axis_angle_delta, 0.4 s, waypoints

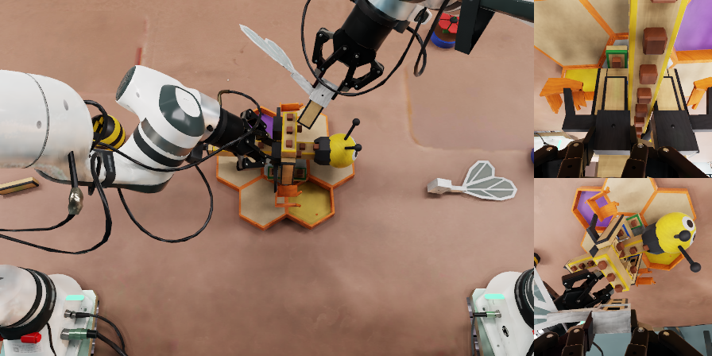R 365 -86 332, -36 44 -82, -48 -84 -24, 39. L 307 17 167, -4 -71 -71, 100 -5 0, 39. Camera -89 19 1042, 36 1 -93, 0 -100 -2

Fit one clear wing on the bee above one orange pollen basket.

right position: -0.3 -0.1 0.7; rotation: 0.12 -0.38 0.92 3.8; gripper: 0.0
left position: -0.1 0.1 0.1; rotation: -0.13 0.99 0.05 0.1; gripper: 0.0
